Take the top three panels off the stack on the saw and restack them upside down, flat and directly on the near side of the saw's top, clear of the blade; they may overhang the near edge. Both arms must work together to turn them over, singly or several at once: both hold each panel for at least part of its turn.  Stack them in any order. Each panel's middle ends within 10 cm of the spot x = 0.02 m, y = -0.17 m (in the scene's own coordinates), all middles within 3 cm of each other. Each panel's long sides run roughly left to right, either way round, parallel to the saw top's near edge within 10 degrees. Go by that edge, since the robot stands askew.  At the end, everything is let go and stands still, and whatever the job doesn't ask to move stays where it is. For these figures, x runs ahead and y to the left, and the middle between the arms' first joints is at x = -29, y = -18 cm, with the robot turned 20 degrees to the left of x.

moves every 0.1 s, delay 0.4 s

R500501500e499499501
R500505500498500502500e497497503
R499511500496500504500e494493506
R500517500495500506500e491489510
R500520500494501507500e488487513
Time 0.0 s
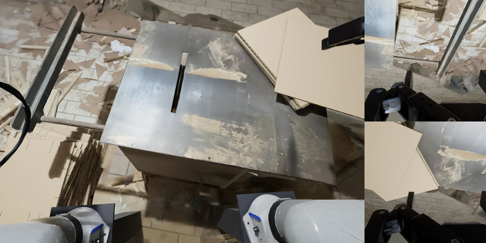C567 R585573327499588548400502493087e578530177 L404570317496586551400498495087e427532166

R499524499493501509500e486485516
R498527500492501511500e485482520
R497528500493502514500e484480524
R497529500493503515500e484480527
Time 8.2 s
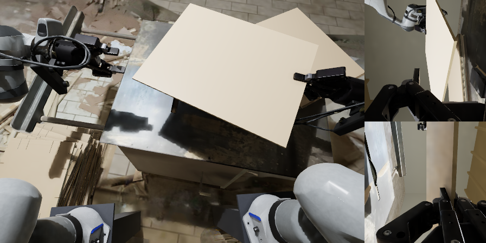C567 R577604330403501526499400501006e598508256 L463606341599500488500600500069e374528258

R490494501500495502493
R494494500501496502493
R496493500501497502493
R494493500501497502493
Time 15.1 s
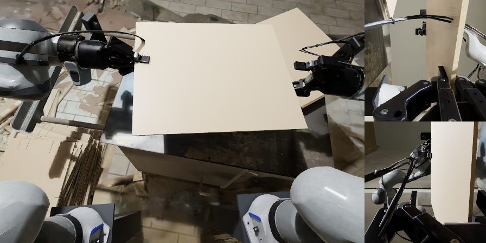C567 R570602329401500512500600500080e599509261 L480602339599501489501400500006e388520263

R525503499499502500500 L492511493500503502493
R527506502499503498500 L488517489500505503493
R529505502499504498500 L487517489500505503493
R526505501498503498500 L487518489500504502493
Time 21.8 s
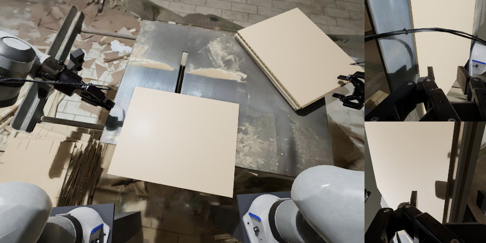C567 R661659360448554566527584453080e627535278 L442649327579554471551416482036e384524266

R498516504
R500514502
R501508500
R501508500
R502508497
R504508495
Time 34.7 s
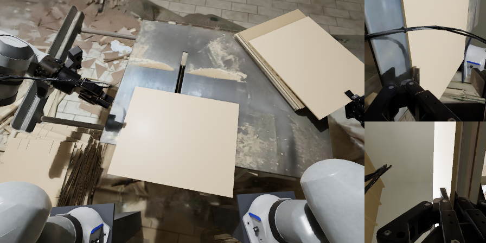C567 R664648348453501588500600499006e643543263 L444645329582549472547413484070e383524265

R488474497501497501493 L503491504499498496500
R484477496502495502493 L503491503499499496500
R476479494502493502493 L505487504499498495500
R467471493502490501493 L506484507499497494500
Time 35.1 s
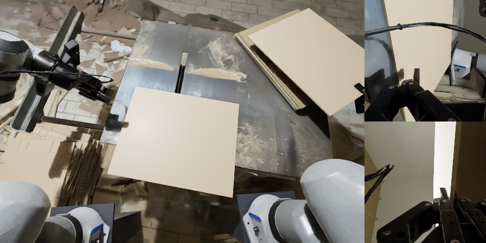C567 R658635346448502586501600499006e636534261 L446638331587542474540409487070e382525264

R480477496501494500493 L503490504499499497500e493504497
R480481496501495502493 L505491503499499496500e492505498
R474484494501493502493 L506488505499498495500
R464478492501490501493 L507485505498497494500
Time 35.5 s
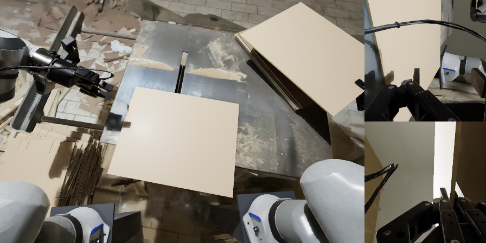C567 R649626344440501580501600499006e631528260 L448633333590535476534407489070e380525264

R477481496501493501493 L504490504499499497500
R478484495501494502493 L505490504499499496500
R473485493502492502493 L506487505499498495500
R463481492501489501493 L508484506499497494500
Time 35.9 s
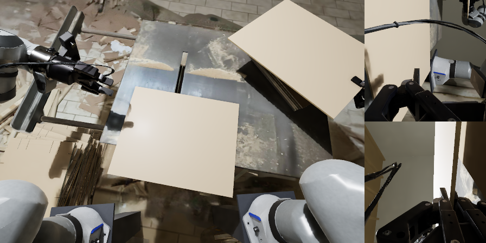C567 R639621342433501574501600499006e627524259 L450628334593529478528404492070e379526263

R476484496501493501493 L505490504499498496500
R479486496501494501493 L506491502499499496500
R473486493501493502493 L508488504499498495500
R462483492501489502493 L509484506498498494500
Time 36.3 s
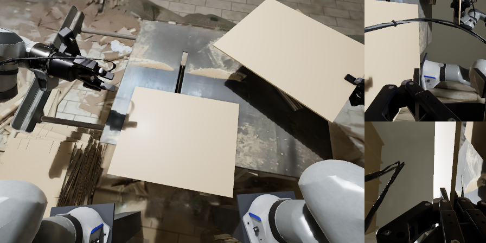C567 R628617340424501566501600499006e622520259 L452623336595523480522403494070e378526262

R475486496501493501493 L506490503499499496500e493504498
R479488495501494502493 L506491503499499496500e492505498
R474487492501493502493 L507488505499497495500
R462484491501489502493 L510485505499497494500
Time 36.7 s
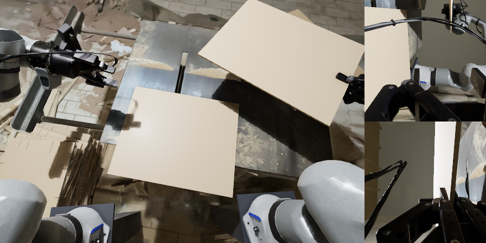C567 R617613338418501557501600499006e618517259 L456618338597516482516401496070e377527262

R474487496500493501493 L507491502499499497500
R478488495500494502493 L507492503499499497500
R474488492501492502493 L508489504499498496500
R462485491501489502493 L511486505499498494500
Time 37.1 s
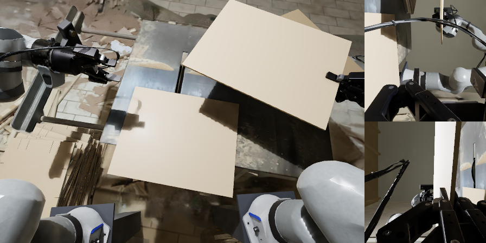C567 R605610336412501547501600500006e613515259 L459613339598509485509400498070e376528261

R475488496500493501493 L506492502499498497500
R478489495500494501493 L503495502499499498500
R474489493500492502493 L502496501500499498500
R463488491500489502493 L504495502
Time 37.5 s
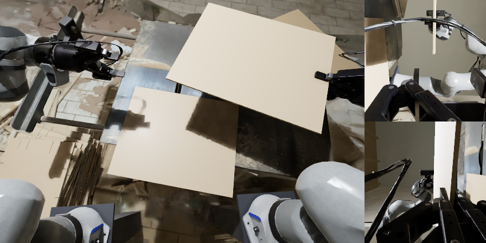C567 R593607334406501535501600500006e608512259 L463608341599503487503400499070e375528261

R475490495500493502493 L503498501
R485491496500496502493
R486492495500496502493
R480492495501494502493
